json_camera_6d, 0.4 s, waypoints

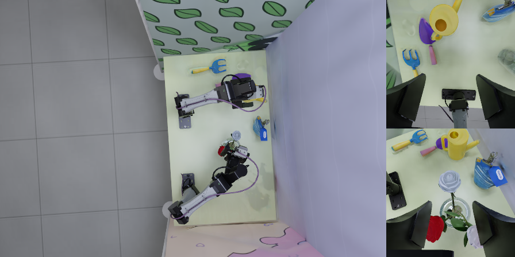R 209 89 1721, 25 -84 48, 95 31 5, 71. L 228 -168 1705, 47 -5 88, 9 100 1, 87. Camera 2007, 3 -1 -100
{"right": {"position": [0.209, 0.089, 1.721], "rotation": [0.194, -0.438, -0.878, 0.948, 0.313, 0.053], "gripper": 0.071}, "left": {"position": [0.228, -0.168, 1.705], "rotation": [0.877, -0.076, -0.474, 0.089, 0.996, 0.006], "gripper": 0.087}}

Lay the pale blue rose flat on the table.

{"right": {"position": [0.208, 0.084, 1.717], "rotation": [0.158, -0.426, -0.891, 0.959, 0.280, 0.036], "gripper": 0.070}, "left": {"position": [0.228, -0.168, 1.705], "rotation": [0.877, -0.076, -0.474, 0.089, 0.996, 0.006], "gripper": 0.087}}
